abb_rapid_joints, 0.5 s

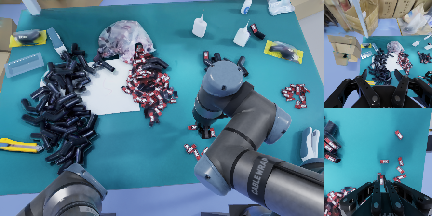R joints -41 -83 -141 -45 90 134, 319 -138 44, 1 0 -100, -100 -7 -1, 13. L joints -44 -54 -110 -86 69 41, 379 362 412, 47 -2 -88, 2 -100 3, 88. Camera 78 -6 752, 39 -1 -92, -1 -100 1
T_ROB_R: MoveAbsJ [-40.8,-83.0,-141.1,-45.4,89.8,134.5], vmax, fine, tool0;
T_ROB_R: g_MoveTo 12.9;
T_ROB_L: MoveAbsJ [-44.0,-54.2,-110.0,-86.0,69.3,40.6], vmax, fine, tool0;
T_ROB_L: g_MoveTo 87.6;

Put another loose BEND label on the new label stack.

T_ROB_R: MoveAbsJ [-41.3,-84.7,-139.7,-45.6,90.0,137.1], vmax, fine, tool0;
T_ROB_R: g_MoveTo 12.8;
